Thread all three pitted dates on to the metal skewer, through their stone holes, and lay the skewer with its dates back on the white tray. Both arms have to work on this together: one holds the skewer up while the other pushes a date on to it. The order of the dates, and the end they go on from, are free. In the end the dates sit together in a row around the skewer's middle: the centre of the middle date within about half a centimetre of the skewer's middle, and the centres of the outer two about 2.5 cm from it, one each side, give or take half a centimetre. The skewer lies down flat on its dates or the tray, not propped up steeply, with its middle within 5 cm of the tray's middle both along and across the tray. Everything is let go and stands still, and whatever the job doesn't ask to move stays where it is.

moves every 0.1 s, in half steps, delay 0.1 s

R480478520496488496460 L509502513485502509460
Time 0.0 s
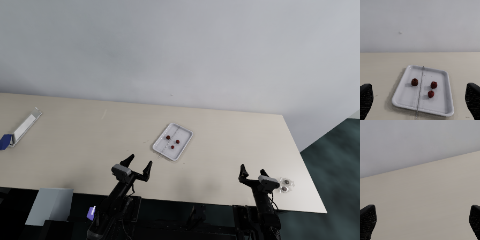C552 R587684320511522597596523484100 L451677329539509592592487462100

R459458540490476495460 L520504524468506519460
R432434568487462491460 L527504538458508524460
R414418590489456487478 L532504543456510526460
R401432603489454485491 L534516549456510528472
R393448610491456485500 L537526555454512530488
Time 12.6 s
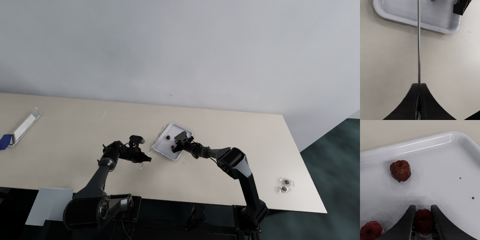C552 R493726383450559563579500562015 L452697338540589522588469465001

R496444502506496495500
R487432515523486486500
R477430530540476478500
R473444537550470472500
R471452539555468467500
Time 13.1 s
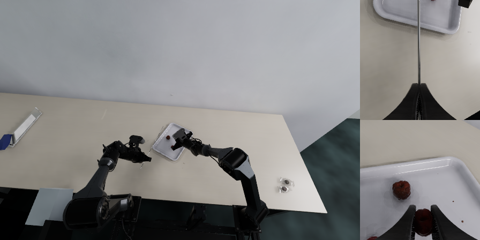C552 R491717386449554567573486567015 L452697338540589522588469465001

R471460537557470465500
R473464537559470463500
R475462534559474463500
R477460534559476465500
R479460534561480462500
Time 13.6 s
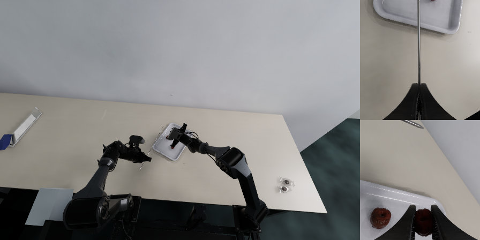C552 R485709394444539573549444567015 L452697338540589522588469465001

R479460534561482462500
R481460532561484460500
R483458532561486460500
R487458529561490460500
R489458529561492460500
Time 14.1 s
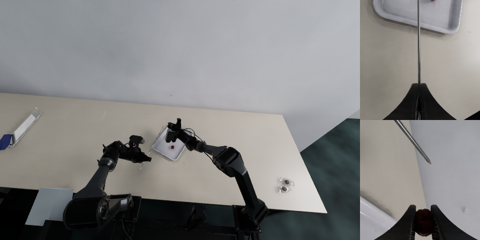C552 R480702401441523577520411541015 L452697338540589522588469465001

R488458527561494460500
R490458527559496461500
R491470511540500474500
R489482493521500486500
R488492481508502497500
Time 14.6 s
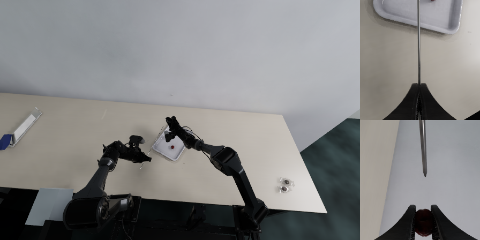C552 R477694406440508580495400506015 L452697338540589522588469465001

R484498473
R481500470
R481498470
R490494479
R495490486
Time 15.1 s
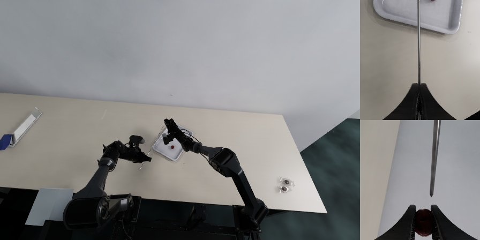C552 R474695402440507580493400504015 L452697338540589522588469465001

R499490492
R499490494
R499492494
R499492494
R499492494
R499492494
R499494494
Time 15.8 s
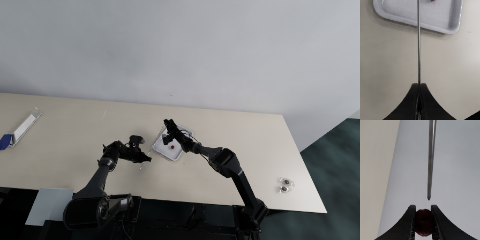C552 R474695401440507580494400504015 L452697338540589522588469465001

R498494496
hold
hold
hold
R493500489
R488500481
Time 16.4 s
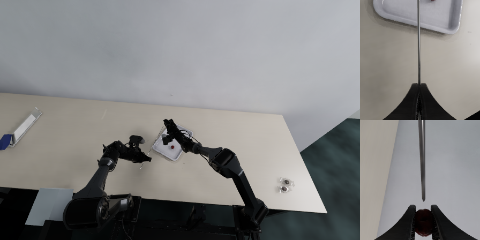C552 R474694401441507580494400504015 L452697337540589522588469465001

R486500481
R488502481
R492502483
R494500482
R495500484
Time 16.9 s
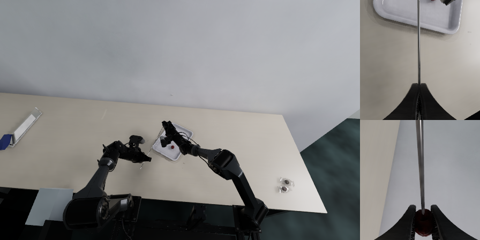C552 R472694397440507580494400504015 L452697337540589522588469465001

R495500484
R495500484
R495502488
R497502494
hold
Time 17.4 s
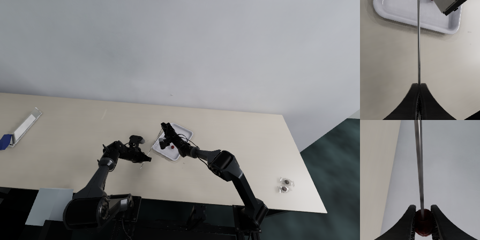C552 R470694394440507580494400504015 L452697337540589522588469465001

hold
hold
R497502488
R492504477
R484504459
R477502446
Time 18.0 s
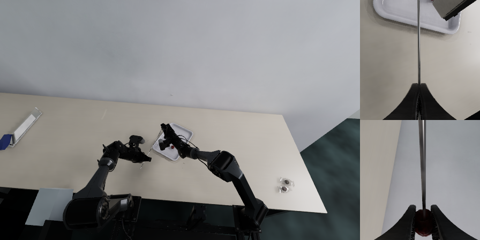C552 R470694391441507580494400504015 L452697337540589522588469465001

R474500438
R477500442
R484500457
R487502465
R489502471
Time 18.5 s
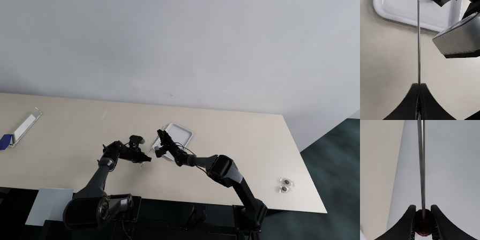C552 R465695381441507580494400504015 L452697337540589522588469465001

R489500471
R490500475
R492500481
R493500485
R495502484
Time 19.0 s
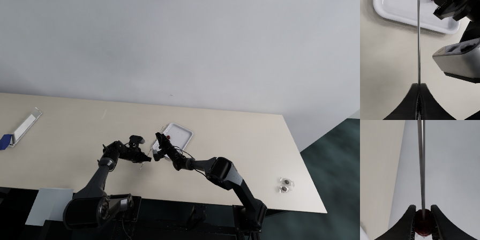C552 R464695376441506580494400504015 L452697337540589522588469465001

R492500483
R492500483
R495500486
R497500492
R498500496
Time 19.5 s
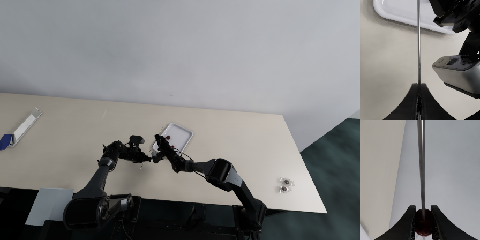C552 R462695373441506580494400504015 L452697337540589522588469465001

hold
hold
R500500498500500500539
R500500498500498500539
R500500500500498500527
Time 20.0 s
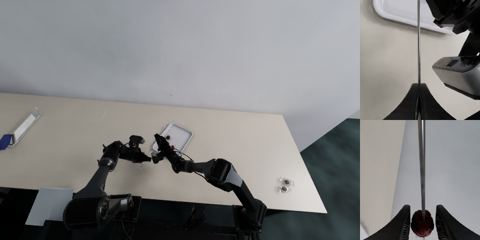C552 R462695373441506580494400504037 L452697337540589522588469465001

R500500500500500500507
hold
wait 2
R527500488498498502500
R556500477494498503500
R558510479475496516500
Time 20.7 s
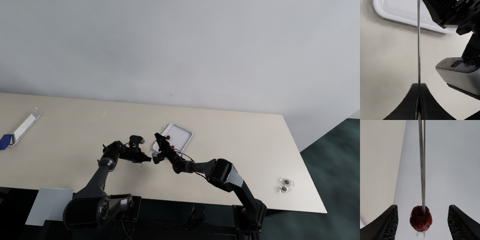C552 R463695372441507580494400504053 L452697337540589522588469465001

R545518488458496530500
R528526500445498539500
R518534500437498542500
R516540501435500540500
R518544498433502538500
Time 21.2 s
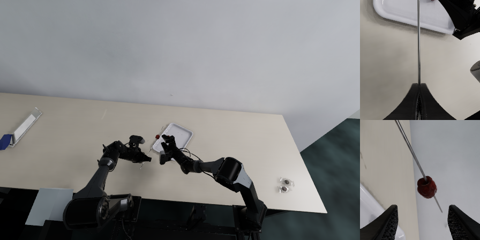C552 R472698369438516577516407533053 L452697337540589522588469465001

R522544498433506534500
R526546498433508534500
R530546497433512532500
R532546497432514530500
R536546495432518528500
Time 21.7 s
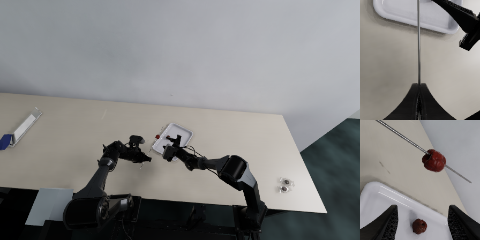C552 R477705369437533570541437566053 L452697337540589522588469465001

R540546494432522528500
R544546494434526526500
R546546494434530524500
R548544494438532522500
R552542493439532519500
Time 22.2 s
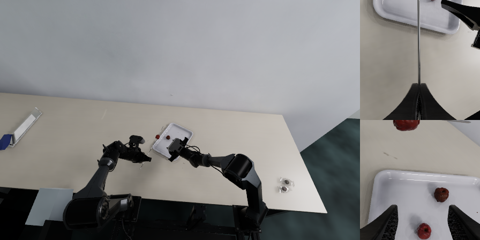C552 R485712367441550563563480575053 L452697337540589522588469465001

R538532495459522512500
R524520496476512504500
R510512497492504499500
R508510499
R506510499
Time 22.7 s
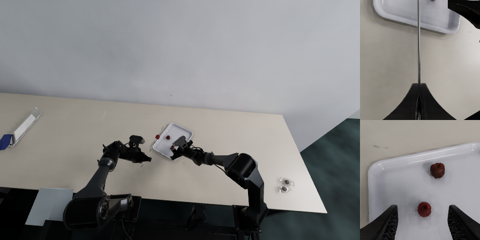C552 R489715367444558559573501568053 L452697337540589522588469465001

R506508499
R506508499
R506508499
R506508499
R506508499
R506510499
R506508499
R506508499
R497524510498500496495
R489534517498500496495
R487534517498500496493
R487534517
R489530517
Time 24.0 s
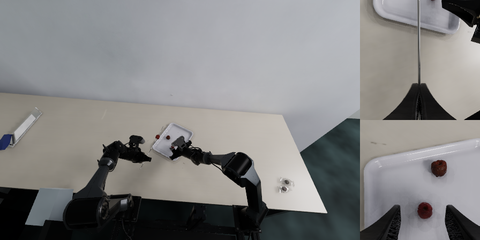C552 R488719368445559559573501568046 L452697337540589522588469465001

R489528517
R491524515
R491518515
R491516515
R491516515
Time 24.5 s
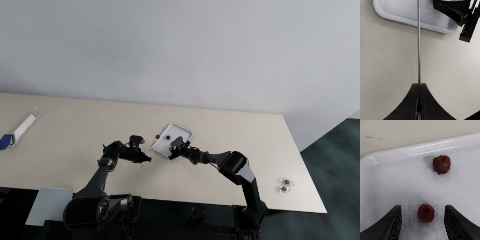C552 R486723370445560558573501568045 L452697337540589522588469465001

R491516515
R495514512
R497510510
R499506508
R499504508
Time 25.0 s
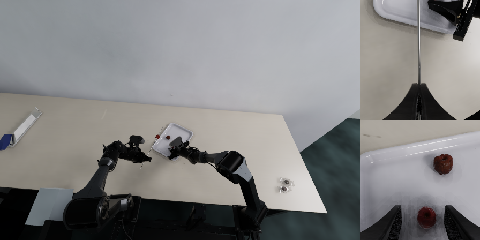C552 R485726371445560558573501568045 L452697337540589522588469465001

R499504508
R499504506
R501504506
R501504506
R501504506
R501504506
R501504506
R501502506
R501502506
R501502506
R501502506
R498502504
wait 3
R500502502502498500495
R500500502502498500495
R500500502500500500490
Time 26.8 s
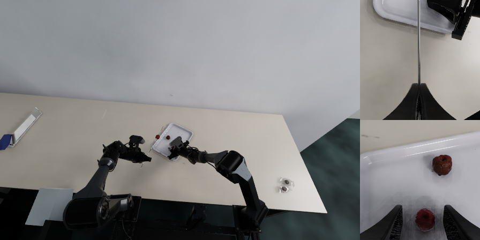C552 R485726372445560559573500568042 L452697337540589522588469465001

R500502500500500500490
R500502500500500500490
R500502500500500500490
R500502500500500500490
R502502500500500500490
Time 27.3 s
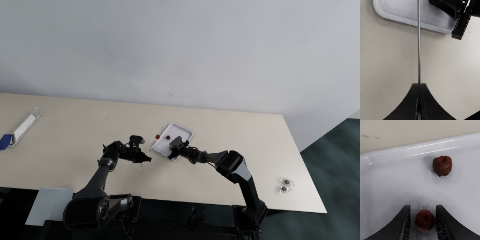C552 R485726372445559559573500568024 L452697337540589522588469465001

R502502500498500500490
R502502500498500500490
R502502500500500500492
R502502500500500500494
R502502500500500500495
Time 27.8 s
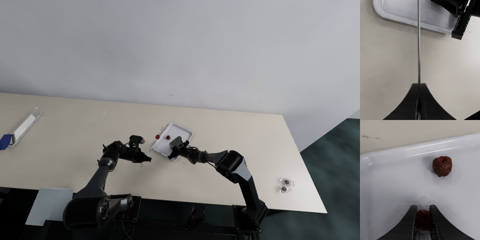C552 R485726372445559559573500568012 L452697337540589522588469465001

R502502500498500500495
R500474502502498498505
R498446504506498495500
R492432523523488488500
R483430540541478482500
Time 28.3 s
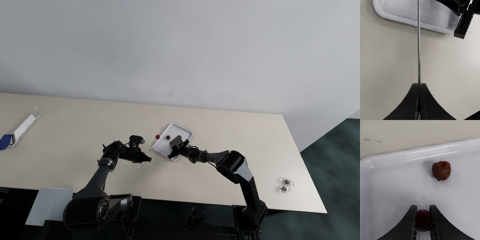C552 R484722373445559559572498569012 L452697337540589522588469465001

R480442550552472475500
R483452554558472471500
R485460554561472468500
R485464554561474466500
R486462551561478466500
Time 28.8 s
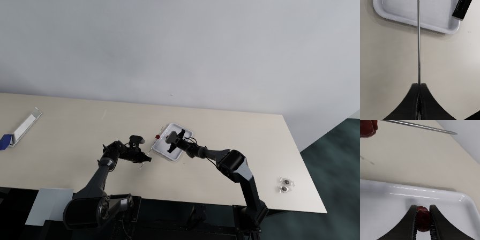C552 R480711383441545567555461574012 L452697337540589522588469465001

R488460551563480464500
R490458549563482464500
R494460549563484464500
R496460549561488464500
R498460548561490464500
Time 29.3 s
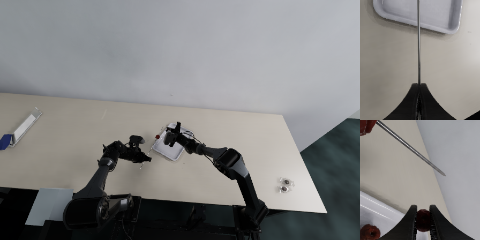C552 R478704394439529574529422555012 L452697337540589522588469465001

R500458546561494462500
R502458544561496462500
R504458542561498462500
R506458540559500463500
R500472520540500474500
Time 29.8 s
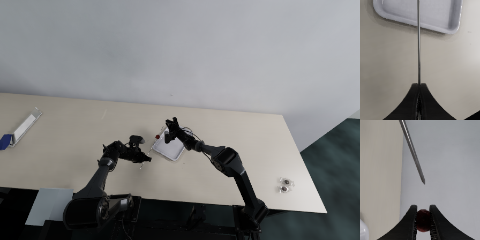C552 R477696403439513579503402518012 L452697337540589522588469465001

R494484499521502488500
R489494485506502497500
R486500477
R483504469
R483502469
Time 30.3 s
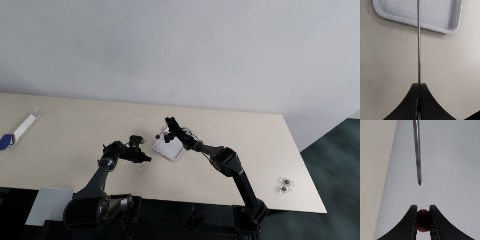C552 R476694403441507580494400504012 L452697337540589522588469465001

R488496479
R493490487
R497490492
R499490494
R499492494
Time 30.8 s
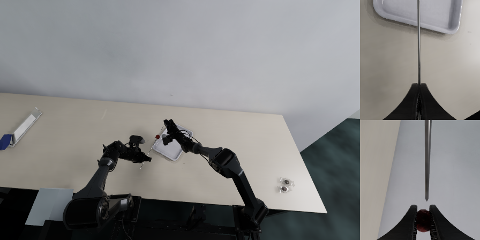C552 R474695401441508580493400505012 L452697337540589522588469465001

R499492494
R499492494
R499492494
R499492494
R498492496
R498494498
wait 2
